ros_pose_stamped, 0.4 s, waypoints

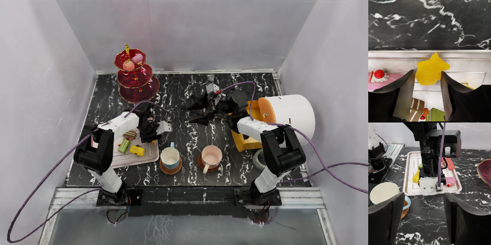R 295 -16 239, -9 99 6, 100 9 -3, 58. L 289 193 20, 9 -27 -96, -99 -16 -5, 35. Camera -168 -4 953, 51 2 -86, 0 -100 -2
right_pose: {position: {x: 0.2952, y: -0.0161, z: 0.2385}, orientation: {x: -0.470, y: -0.501, z: -0.484, w: 0.543}}
right_gripper: {position: 0.0577}
left_pose: {position: {x: 0.2894, y: 0.1934, z: 0.0201}, orientation: {x: 0.750, y: -0.645, z: 0.124, w: 0.072}}
left_gripper: {position: 0.0354}

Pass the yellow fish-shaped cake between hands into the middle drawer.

right_pose: {position: {x: 0.2956, y: -0.0159, z: 0.2385}, orientation: {x: -0.468, y: -0.503, z: -0.484, w: 0.543}}
right_gripper: {position: 0.0575}
left_pose: {position: {x: 0.2889, y: 0.1927, z: 0.0535}, orientation: {x: 0.749, y: -0.647, z: 0.127, w: 0.070}}
left_gripper: {position: 0.0000}
